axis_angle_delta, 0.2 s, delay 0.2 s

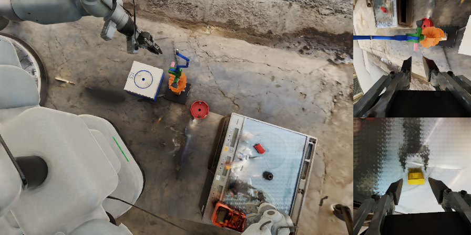R 500 -614 213, 23 -7 -97, 32 95 1, 54. L 460 221 457, 37 -56 -75, -50 56 -66, 22. Camera 319 -126 1253, 6 9 -99, 83 -56 0

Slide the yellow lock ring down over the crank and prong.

right position: 0.1 0.0 -0.7; rotation: -0.25 0.97 -0.06 0.1; gripper: 5.4
left position: 0.0 0.0 0.0; gripper: 2.2
